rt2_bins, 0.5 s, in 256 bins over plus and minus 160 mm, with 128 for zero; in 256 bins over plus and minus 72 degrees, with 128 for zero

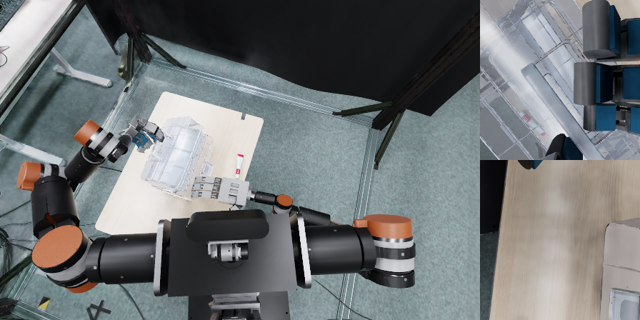R 209 58 84, -3 15 -99, -73 -68 -8, 142, tips -101 -34 149, -163 -200 127, -139 -225 120, -109 -242 119. L 463 297 239, -35 -67 -66, 30 58 -75, 0, tips -101 72 131, -86 93 120, -47 85 85, -23 100 74. Camera -9 -26 1222, 35 -1 -94, -4 -100 -1

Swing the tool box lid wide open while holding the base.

0 128 128 128 128 128 128 1 128 128 128 128 128 128 128 128 128 128 128 128 135 149 127 109 135 128 255 128 128 128 128 128 128 128 128 128 128 128 128
